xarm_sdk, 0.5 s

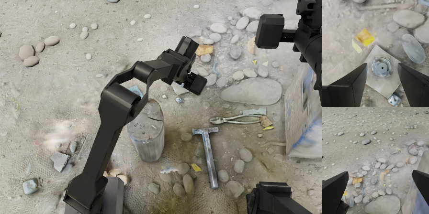R 359 -239 383, 86 -3 -51, -3 -100 1, 86. L 437 -26 -46, 33 -19 -93, -50 -86 0, 40. Camera -39 28 881, 36 2 -93, 3 -100 -1
right.set_servo_cartesian([358.8, -239.4, 383.4, 179.4, -59.3, -1.0])
right.set_gripper_position(850)
left.set_servo_cartesian([436.8, -26.4, -46.1, 179.9, -22.2, -30.1])
left.set_gripper_position(395)

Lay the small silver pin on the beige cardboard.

right.set_servo_cartesian([358.7, -239.4, 383.5, 179.2, -59.4, -0.9])
left.set_servo_cartesian([433.3, -27.4, -34.5, 180.7, -22.8, -32.3])
left.set_gripper_position(402)
